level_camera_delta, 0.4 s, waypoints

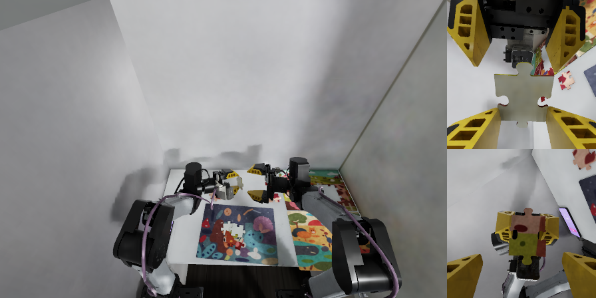R 86 613 433, -95 18 26, 4 87 -49, 81. L 34 638 455, 96 13 26, 5 81 -58, 44. Camera 821, -2 71 71, 100 3 0

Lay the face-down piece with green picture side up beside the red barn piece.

R499492495502497502501 L495485504511499498489
